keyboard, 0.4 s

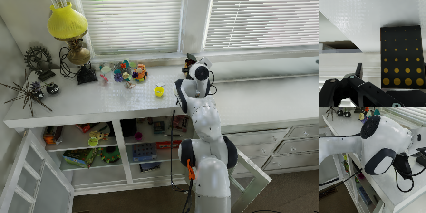R 218 733 1070, 4 51 86, -100 1 4, 87. Camera 793, 0 71 71, 100 -1 0

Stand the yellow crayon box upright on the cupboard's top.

> a4 r8 x1
